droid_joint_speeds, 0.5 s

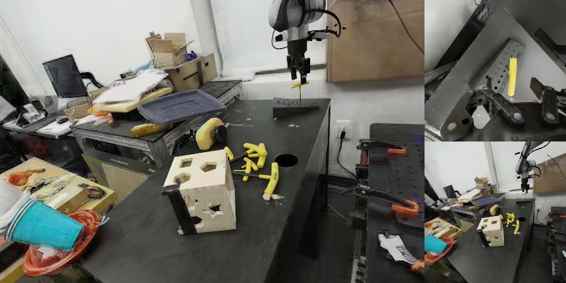R joints -29 30 -17 -109 12 138 -94, 443 -453 131, -1 -2 -100, -64 76 -1, 73. Camera 236 539 440, 53 -71 -47, -85 -48 -22

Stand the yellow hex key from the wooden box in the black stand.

[0.00, -0.17, -0.01, 0.04, -0.09, -0.21, 0.06, 0.00]
